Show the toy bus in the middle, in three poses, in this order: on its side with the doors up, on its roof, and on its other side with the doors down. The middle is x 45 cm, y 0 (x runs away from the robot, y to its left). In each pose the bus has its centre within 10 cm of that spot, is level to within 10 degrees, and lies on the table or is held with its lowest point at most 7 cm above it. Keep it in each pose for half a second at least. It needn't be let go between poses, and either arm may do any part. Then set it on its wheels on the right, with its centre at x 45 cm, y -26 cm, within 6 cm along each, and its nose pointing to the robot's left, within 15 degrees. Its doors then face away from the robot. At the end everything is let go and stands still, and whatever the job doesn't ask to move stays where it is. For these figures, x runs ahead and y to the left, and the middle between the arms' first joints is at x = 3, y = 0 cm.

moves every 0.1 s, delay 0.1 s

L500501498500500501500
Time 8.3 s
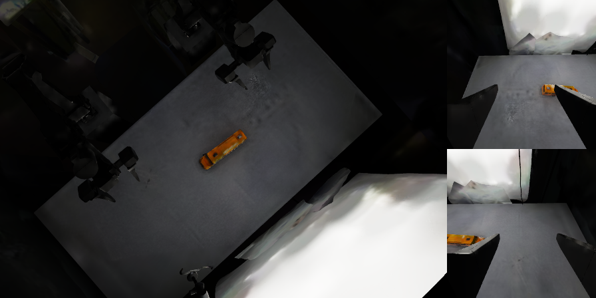C588 R428768229548564440425495434087 L526768316549563440424497435087

L501504494500498505500
L501509487499497511500
L501514481499495517500
L501519476500494522500
L501524472501492526500
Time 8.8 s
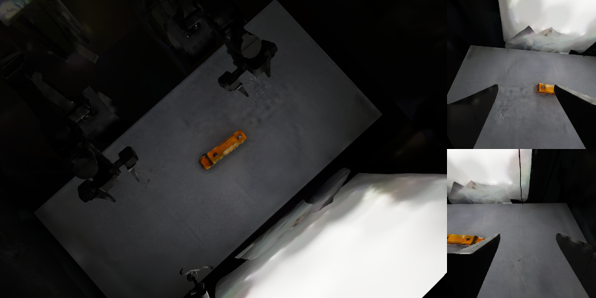C588 R428768229548564440425495434086 L526773310541571442429484431086

L500529470503489528500
L498533469504487530500
L495536468505485531500
L494539469507483531500
L492541471509483530500
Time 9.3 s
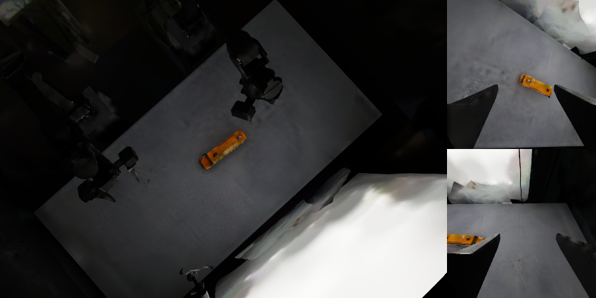C588 R428768229548564440425495434086 L526787296515586452456462419086

L491542475511482529500
L490540478512482526500
L490538482512483523500
L490533486511484519500
L491528489510486516500
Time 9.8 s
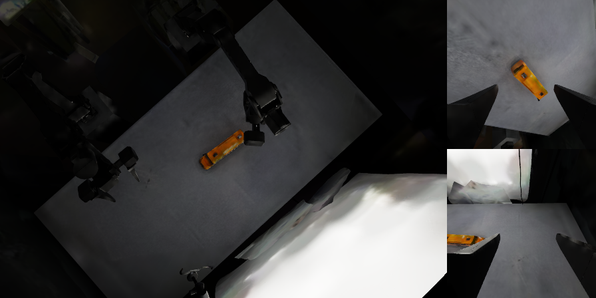C588 R428768229548564440425495434086 L520810284482594470505471404086

L493520492508490511500
L495511496504494507500
L498504498501498503500
hold
hold
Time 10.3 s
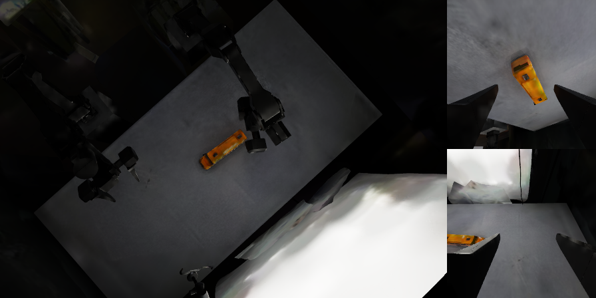C588 R428768229548564440425495434086 L517817281471593476520482404086

hold
hold
L500505500502495501500
L498509498503490502500
L496513498504487503500
L496512497504487503500
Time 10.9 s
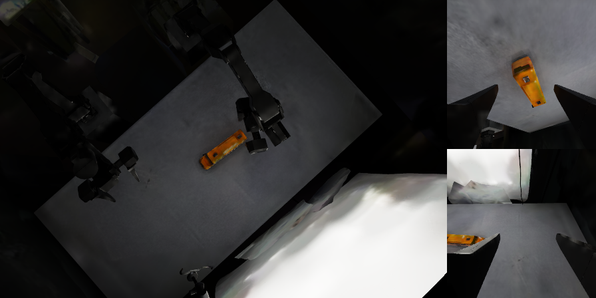C588 R428768229548564440425495434086 L517819281472593476529485405086

L497511497504487503500
L497512497504488503500
L497513498504488503500
L496513497504488503500
L496513497504487504500
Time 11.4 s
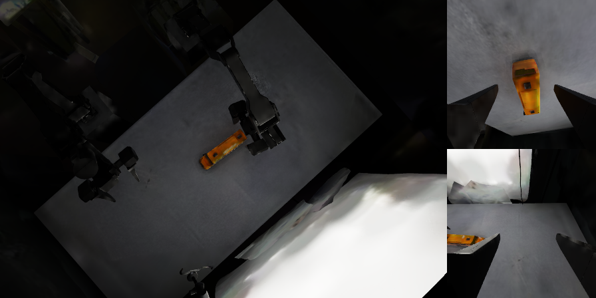C588 R428768229548564440425495434086 L514824280472593477547492412086

L497512497503487503500
L496512497502491502500
L496512497501496501500
L496512497501499501478
L497513497501499500478
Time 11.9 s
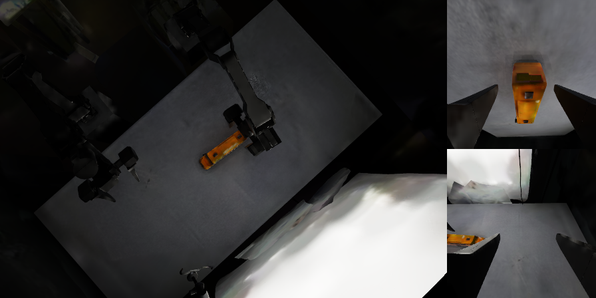C588 R428768229548564440425495434086 L512831278472593477561498421081

L496512497500500500489
L496513497500500500510
L498508498500500500460
L500503500500500500460
L500499500500500500460
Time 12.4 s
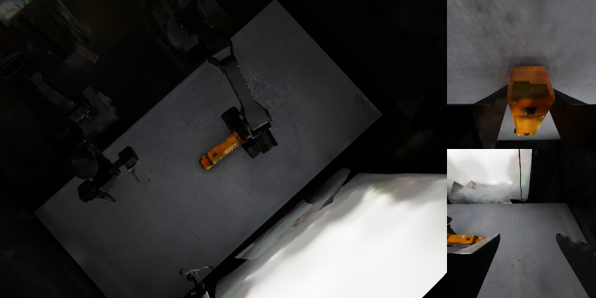C588 R428768229548564440425495434086 L511836277472593477561499421044

L500500500500500500462
L500500500500500500463
L500499500500500500463
hold
L499489500
L500478500
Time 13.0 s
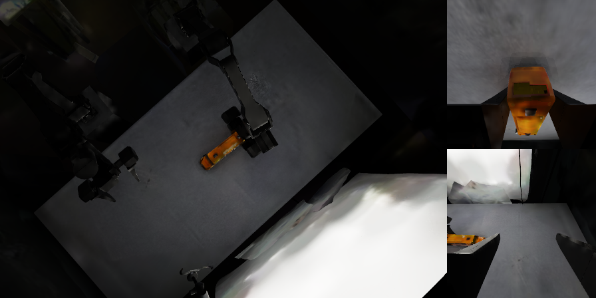C588 R428768229548564440425495434086 L511836277472593477561499421038

L495467499499492500490
L490463499499484500490
L485463499499479501490
L483462499500479501490
L482464499500480501490
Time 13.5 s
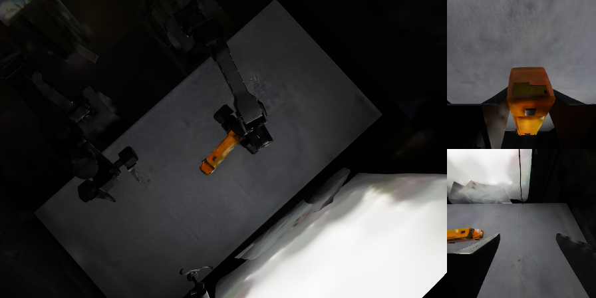C588 R428768229548564440425495434086 L506820276477593472577499436038

L482464499500480500490
L490478500499488500490
L497492500499496500490
hold
hold
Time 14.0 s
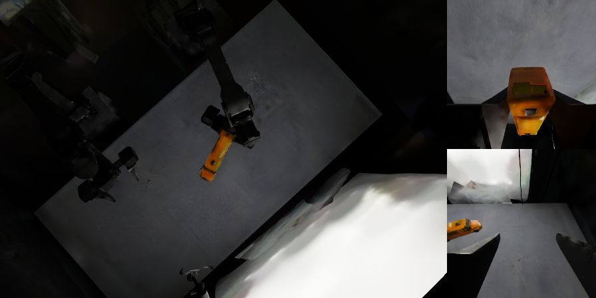C588 R428768229548564440425495434086 L500809276484593468588499453038

hold
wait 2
L498501500501499499490
L493505499503497497490
L487508499504494495490
L481511499505490492490
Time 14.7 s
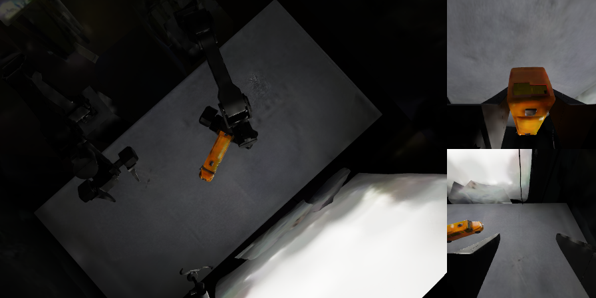C588 R428768229548564440425495434086 L499810276486594469589498454038

L477512499505488489490
L475512500504486487490
L474510501501485486490
L476508502498485487490
L478505502496486487490
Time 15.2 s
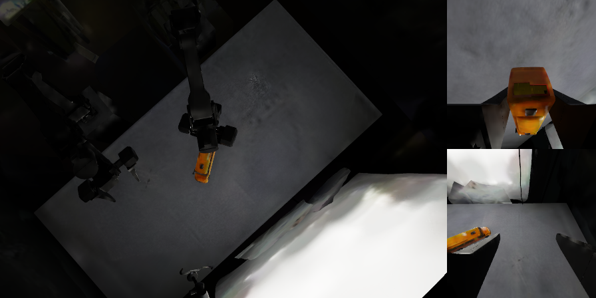C588 R428768229548564440425495434086 L485816275513596476595481475038

L482502502496488489490
L486500502495491492490
L492500502496495495490
L497500501499498498490
hold
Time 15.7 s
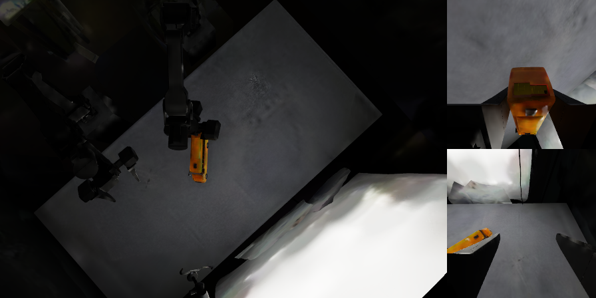C588 R428768229548564440425495434086 L477817276530591473594466490038

hold
hold
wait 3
R503502500502500499500
R513506500508500498500
R526512502515501497500
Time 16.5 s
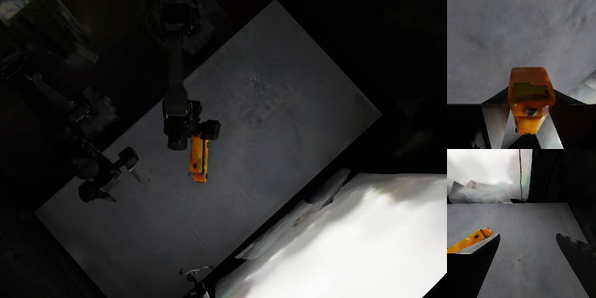C588 R429768229548565442425497434086 L477817276531591473594466490038

R537518504522502496500
R546526507528504496500
R551531511532506498500
R553536516533507500500
R551539520533509502500
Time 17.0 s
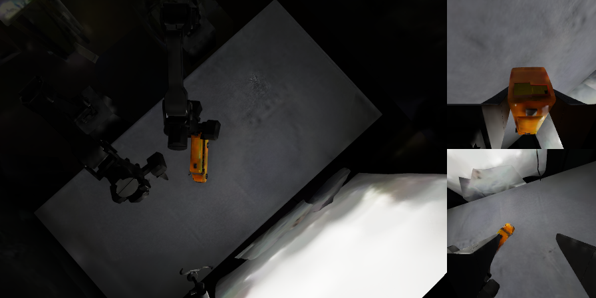C588 R447780231549581467422524443086 L477817276531591473594466490038

R547541523532511505500
R540540524529511507500
R533534523524510508500
R524527519518508507500
R514516512510505504500
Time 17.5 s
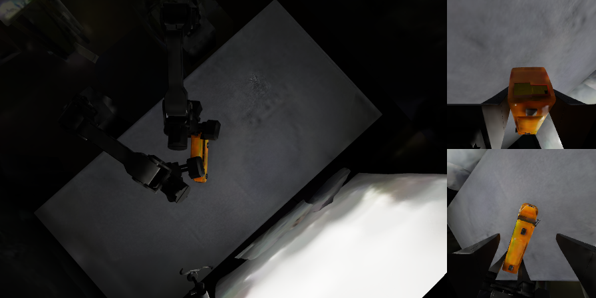C588 R470802244537593507410537477086 L477817276531591473594466490038

R505507505504502501500
hold
hold
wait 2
R502503500501502500500
R503508501502505501500
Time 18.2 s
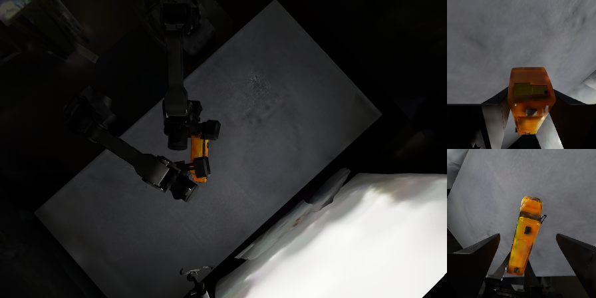C588 R472805246535593512409536482086 L478817276531591473594466490038

R504512502503506501500
R505512502503506501500
R504512501503506501500
R504512502503506501500
R504512502503506501500
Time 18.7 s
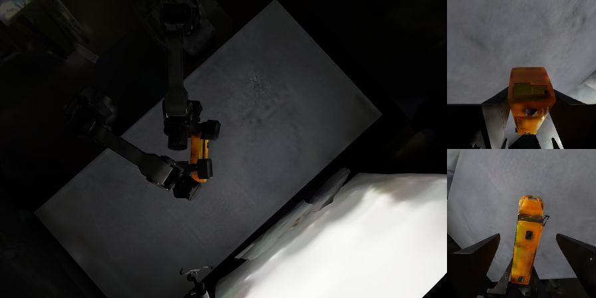C588 R473810247535593513407536492086 L478817276531591473594466490038

R504511501502507501500
R504511501502505500500
R504512501502504500500
R505513501501502501478
R505512501500501501478
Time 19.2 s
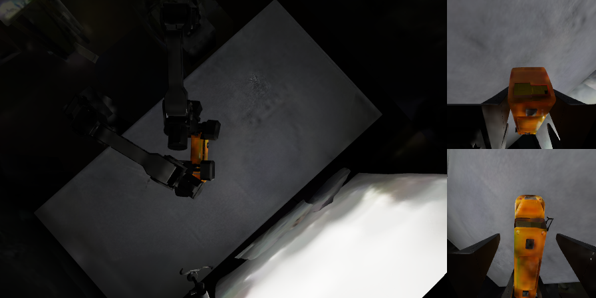C588 R475816248535593513406535503080 L478817276531591473594466490038

R504509501500500500490
R502507501500500500510
R501504500500500500460
R501502500500500500460
R500500500500500500460
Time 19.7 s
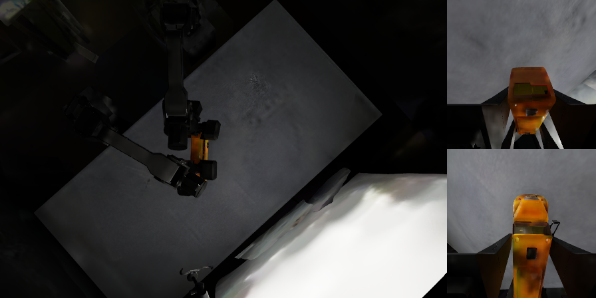C588 R476820248535593513406535503045 L478817276531591473593466490038

R500500500500500500461
R500500500500500500462
R500500500500500500462
R500500500500500500462
L500500499497500500523
L500500500496501500523
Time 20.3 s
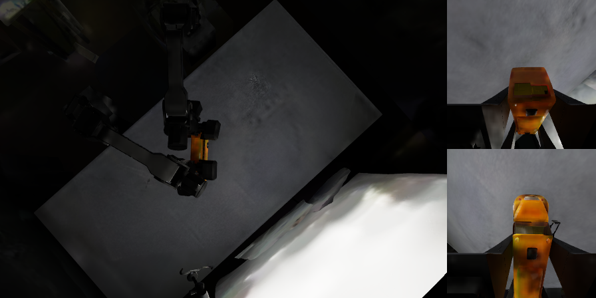C588 R477820248535593513406535503039 L478817276531591473593466491038

L500500499489504501522
L500501498483506501500
L500502499480507501500
L499502499481507502500
L500501499481507502500
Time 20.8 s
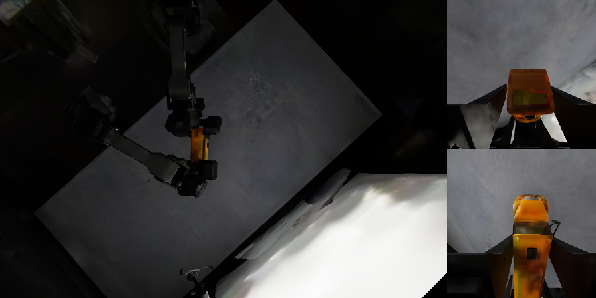C588 R477820249535593513406535503039 L478818275527584452593465492059

L500500499480507502500
L499501499480507502500
L499501499481507502500
L499501500481507502500
L499500500480507501500
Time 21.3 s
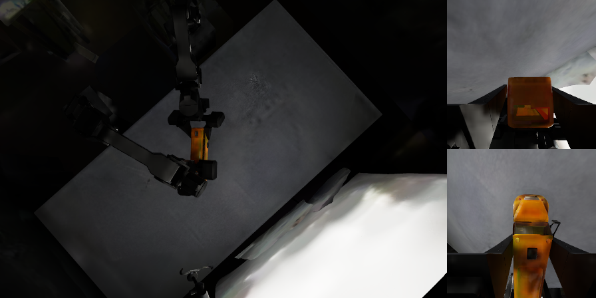C588 R477820249535593513406535503039 L478818275516560422594466493059

L500500500480507501500
L500501500481507502500
L499501501481507502500
L499500501481507501500
L499501501481507501500
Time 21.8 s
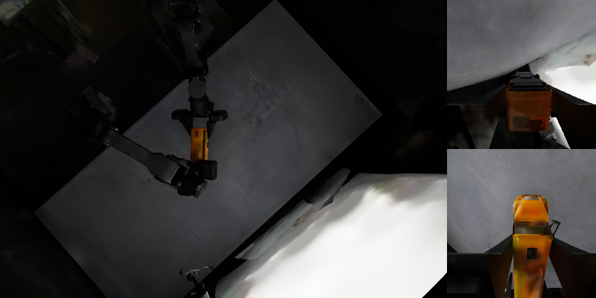C588 R477820249535593513406535503039 L478818275505530405594466494059

L499501501480507502500
L500501501488504501460
L500500501496502500460
L500502500501500500460
L500503501501500500462
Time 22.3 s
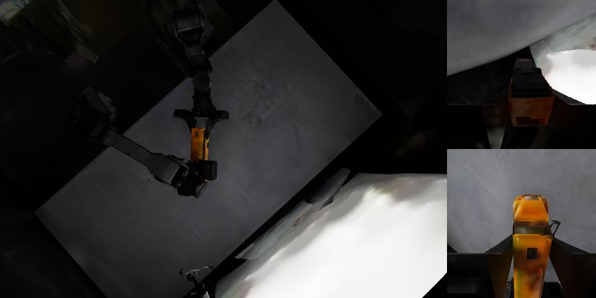C588 R477820248535593513406535504039 L478818275496508400594467494039

L500503501501500500463
L500503501501500500463
R500499500500500500540 L500503501
R500500500500500500540 L500503501
R500498500500500500540 L501503501
R499498499500500500525
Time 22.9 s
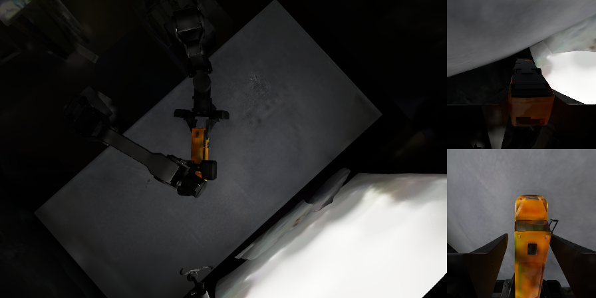C588 R476819248535593513406535504072 L478819275496510401594467494038

R498496499
R498494499
R498494500
R498495500 L499500500
R498496499 L500500500499501478490
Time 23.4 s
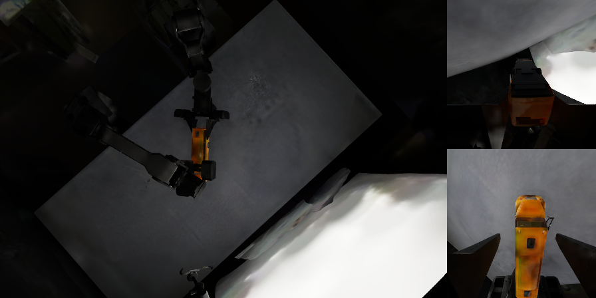C588 R476817248535593513406535503085 L478819275497510401594467494038

R498495499 L500499500498503455490
R498496500 L500500500497504443490
R498496500 L500500500497504443490
R498496500 L500499500497504443490
R499496500 L500499500498504443490
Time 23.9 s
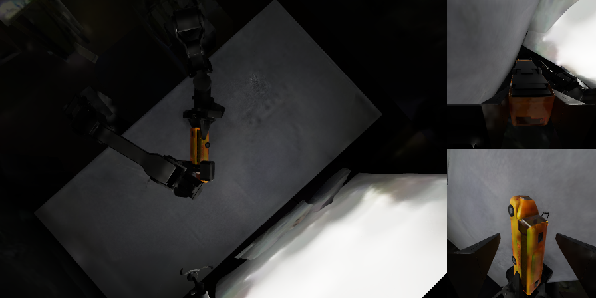C588 R475814248535593513406535503085 L479820275496509400542410490038

R499496499 L500500500498504443490
R499497500 L500500500497504444490
R499497500 L500500500497504444490
R499497499 L500499500497504444490
R498497499 L500499500498504443490
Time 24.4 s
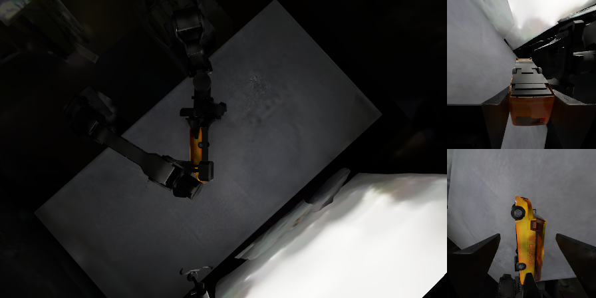C588 R474812248535593513406535503085 L481819275495509401448415495038

R498497500 L500499500498504443490
R499497500 L500500500497504443490
R499497499 L500500500497504444490
R499497500 L500500500497504444490
R499497500 L500500500498504444490
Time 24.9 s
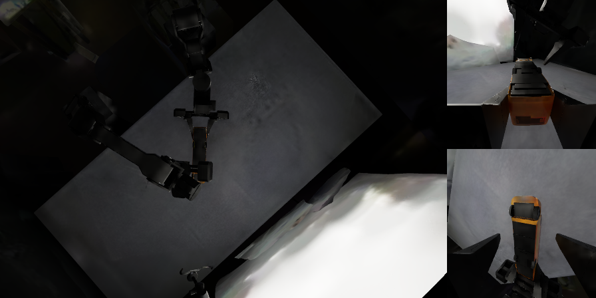C588 R473811247535593513406535503085 L482817275494510401400497505038

L499500500498505443490
L501500500497504443490
L500499500497504443490
L500499500497504444490
L500500500498504443490
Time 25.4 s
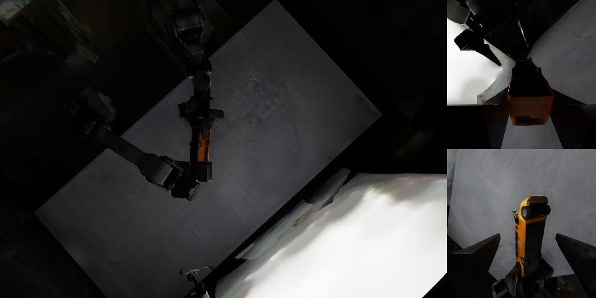C588 R473810247535593513406535503085 L480816275495511401444582512038

L500500499497504444490
L500499499498503466490
L500500500499501489490
hold
hold
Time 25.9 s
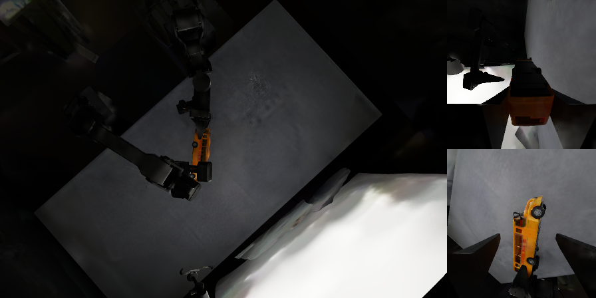C588 R473810247535593513406535503085 L479816275496511401500599511038

hold
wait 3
L500500500502498522490
L500499500503497545490
L500500500503496556490
L501499500502496556490
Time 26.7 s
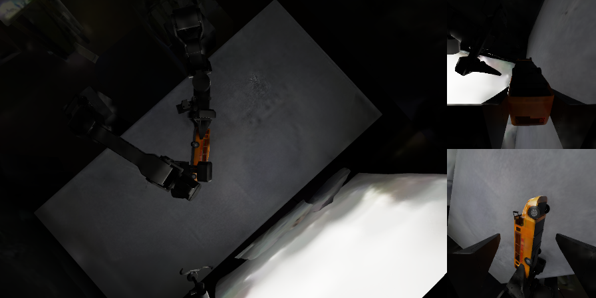C588 R473810247535593513406535503085 L480816275495512401462591513038

L500499500502496556490
L500500500502496556490
L500500500503496556490
L500499499503496556490
L500499499501497534490
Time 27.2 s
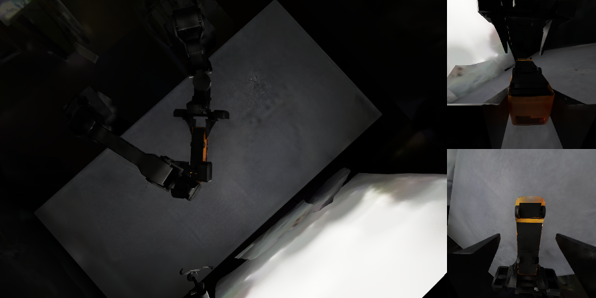C588 R473810247535593513406535503085 L482817275494510401402519508038

L500499500500499511490
hold
hold
hold
hold
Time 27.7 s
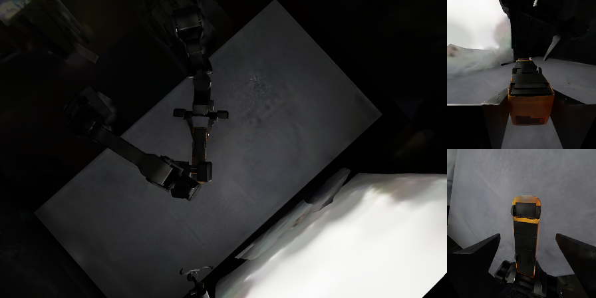C588 R473810247535593513406535503085 L482817275494510401400499506038

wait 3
L499500499501498522490
L500500500502497545490
L500500500503496557490
L501500500503496556490
L500500500502496555490
L500500500502496556490
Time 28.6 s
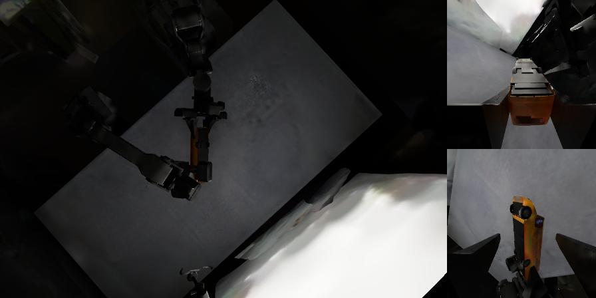C588 R473810247535593513406535503085 L481819275495509401429429497038

L500501500503496556490
L500501500503496556490
L500500500502498534490
L500501500501499512490
hold
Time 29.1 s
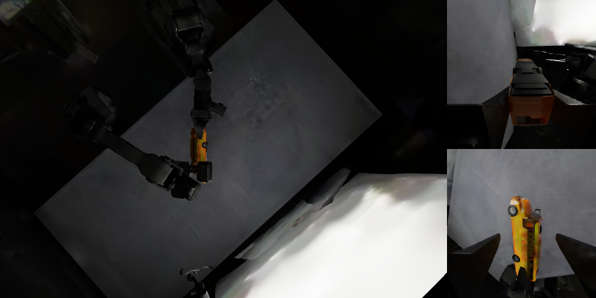C588 R473810247535593513406535503085 L480820275496509400503400491038

hold
hold
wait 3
L500500500501498523490
L500500500502497546490
R502505500 L500499500502496558490
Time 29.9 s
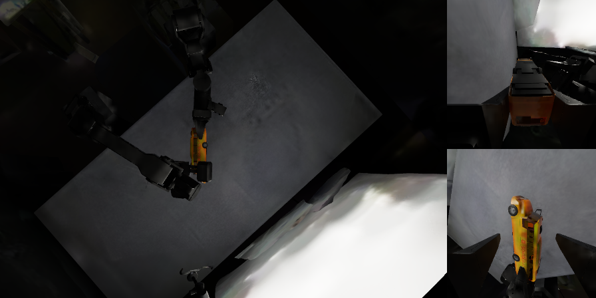C588 R473810247535593513406535503085 L480820275496509400520402490038

R504510501 L500500500503496558490
R505512502 L500500500503496558490
R505512501501499500500 L500500500503496558490
R505511501 L500499500501497535490
R505511501 L500500500500499512490
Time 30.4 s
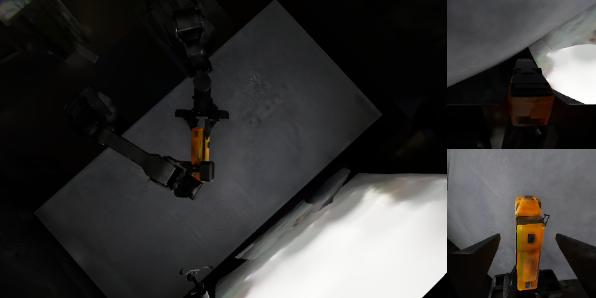C588 R475815248535593514406535503085 L478819275497510401592462493038

R505511501500500499479
R505511502501500499479
R504512501501500500490
R505511501500500500510
R503507501500500500460
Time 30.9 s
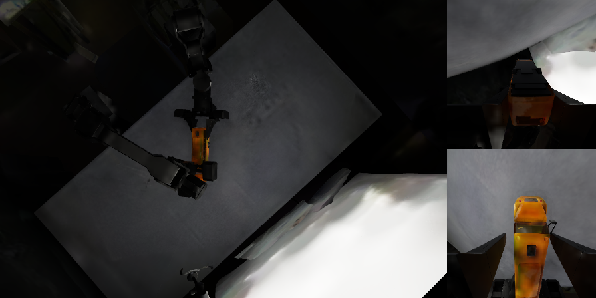C588 R477820248535592515406535503065 L478819275497510401594466494038

R501503501500500500460
R499500500500500500460
R500500500500500500461
R500500500500500500462
R500499500500500500462
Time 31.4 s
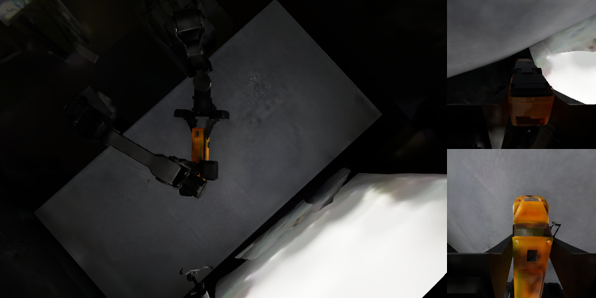C588 R478822248535592515406535503039 L478819275497510401594466494038

R500499500500500500462
L499500500500500500540
L500500501501500500540
L500500502501500500540
L500500503500500500525
R494487491 L500489510500498500505
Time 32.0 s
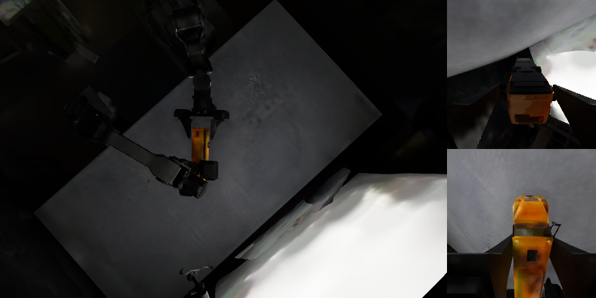C588 R478822248535592515406535503039 L478818275497510401594466494082

R489476482 L500477516500497500500
R487469476 L500472519501497501500
R487469478 L500472520501496501500
R493482488491480497490 L500484512
R497494496483459495490 L500496504
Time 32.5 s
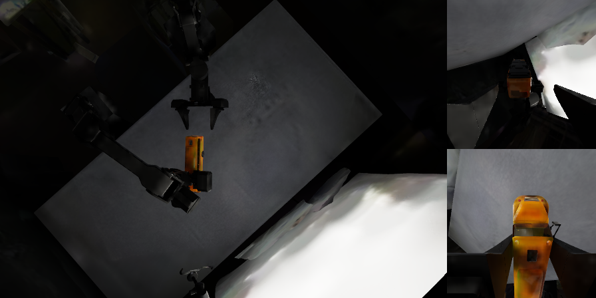C588 R473811240535592515406535503039 L478807282501509400594467498085

R500501501479448494490
R500500500479449494490
R500500500479450494490
R501499500479449494490
R501499500479449494490
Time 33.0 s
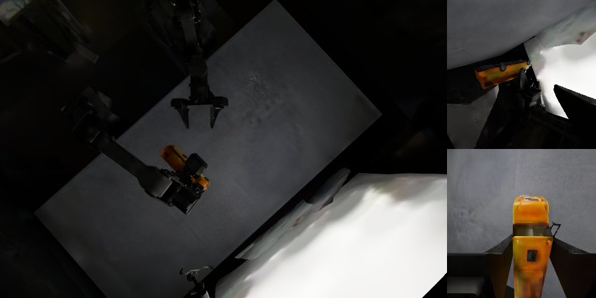C588 R474809238534593513448531421039 L478806283503510400594467499085

R500500499479449494490
R500500500479449494490
R500500500479449494490
R500499500487469496490
R500500500496489499490
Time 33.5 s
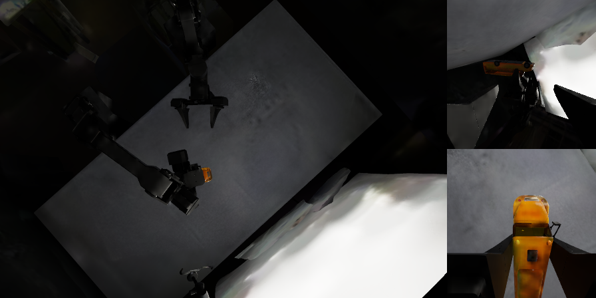C588 R477808238534593512531500405039 L478806283503510401594467499085

hold
hold
hold
hold
R497504497498499501490
R488514489495496504490
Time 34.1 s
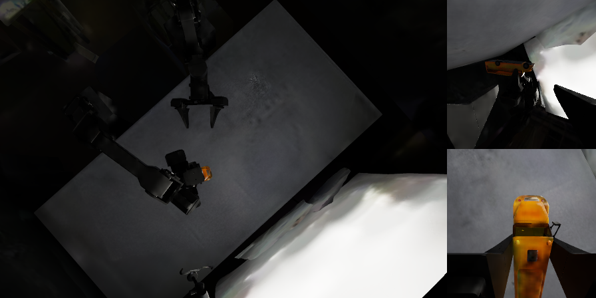C588 R477808238534593512535499406039 L478806283503510401594467499085

R476526479491491509490
R464535473489487513490
R456539472489484516490
R453538474491482517490
R455533478493482516490
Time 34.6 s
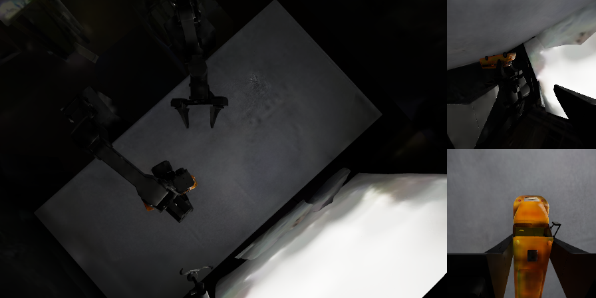C588 R462823228515599502554494416039 L478806283503510401594467499085

R463525484495485513490
R476516491497491509490
R491506497499496503490
R498501500
hold
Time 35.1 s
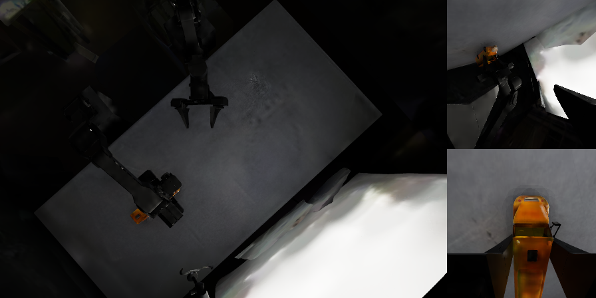C588 R449832223499600498568499427039 L478806283503510401594467499085

hold
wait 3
R500505500
R501508500
R501510499
R500509500
